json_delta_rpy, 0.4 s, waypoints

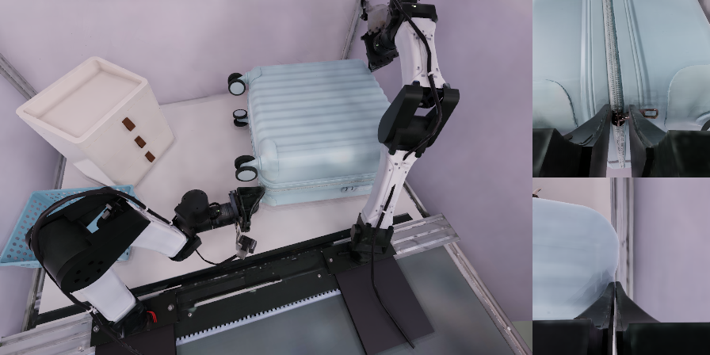R 483 -511 246, 64 -18 -75, 0 -97 23, 0. L 200 -73 126, 5 -99 -9, 2 9 -100, 13. Camera -116 3 720, 51 -15 -85, -27 -96 0

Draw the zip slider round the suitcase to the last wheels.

{"right": {"position": {"x": 6.9, "y": 31.9, "z": -11.6}, "rotation": {"roll": 4.4, "pitch": 1.6, "yaw": 2.7}}, "left": {"position": {"x": -10.5, "y": 0.3, "z": 0.0}, "rotation": {"roll": -0.9, "pitch": 0.4, "yaw": -0.1}, "grip": 0.00}}
